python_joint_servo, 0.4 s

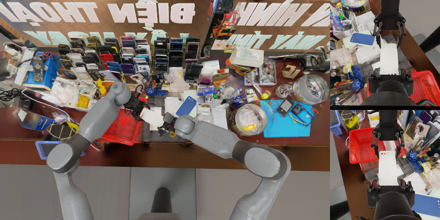R joints 46 67 -108 93 103 -24 -5, 514 8 145, 18 38 -91, 90 -43 0, 70. L joints -17 -63 64 -56 -18 -2 75, 553 90 143, -18 -38 -91, -90 43 0, 70. Camera 347 -19 1275, 20 0 -98, 1 -100 0
right.servo_j([0.800, 1.163, -1.893, 1.627, 1.790, -0.427, -0.086])
right.gripper.move(0.070)
left.servo_j([-0.304, -1.108, 1.115, -0.980, -0.318, -0.036, 1.310])
left.gripper.move(0.070)

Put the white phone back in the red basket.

right.servo_j([0.800, 1.163, -1.894, 1.627, 1.790, -0.426, -0.086])
right.gripper.move(0.089)
left.servo_j([-0.304, -1.108, 1.115, -0.983, -0.317, -0.034, 1.309])
left.gripper.move(0.030)
